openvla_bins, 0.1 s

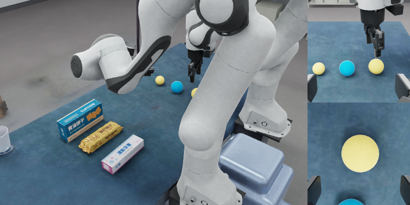R 202 -122 1399, 7 84 54, -43 52 -74, 85. L -41 -138 1131, 58 -10 81, 78 36 -52, 85. Camera 836, 0 -81 -58

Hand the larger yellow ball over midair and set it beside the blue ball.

128 127 127 128 127 128 255 128 128 128 128 128 128 254
